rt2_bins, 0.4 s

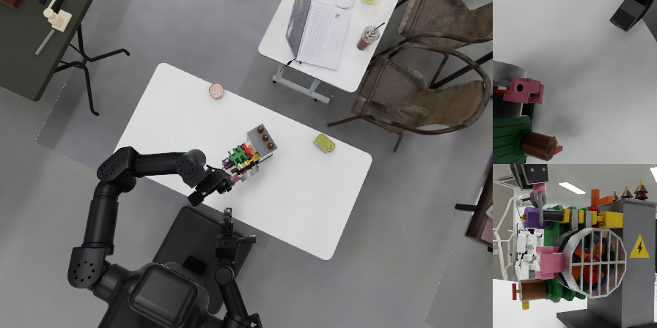R 330 -30 144, 90 43 0, 1 -1 -100, 106. L 431 6 235, 20 -23 -95, 46 88 -11, 15. Camera 423 -72 1383, 9 4 -100, 45 -89 0

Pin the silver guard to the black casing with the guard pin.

0 128 128 128 128 128 128 1 132 125 123 142 122 122 255
